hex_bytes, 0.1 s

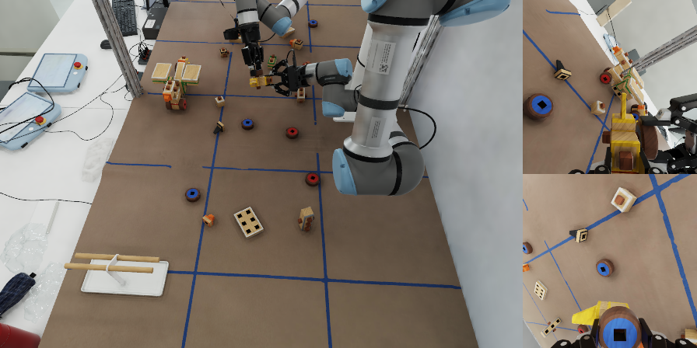R -21 831 1070, 15 80 -58, 43 48 77, 52. L 26 842 1037, -85 41 34, -15 -80 58, 31. Camera 1007, 0 82 58, 100 0 0

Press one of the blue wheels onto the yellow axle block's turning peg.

80180080A800800800DD3800800800800800800FFF
